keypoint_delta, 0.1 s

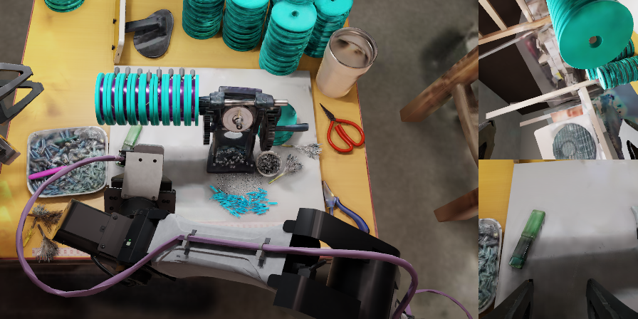R -71 759 266, 1 59 80, 100 3 -3, 37. L -227 614 347, 91 1 41, -14 95 29, 89. Camera 838, 10 92 37, 99 -11 0

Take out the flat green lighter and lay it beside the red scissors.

R472511507523488512514483505 L500500500500505501501496499
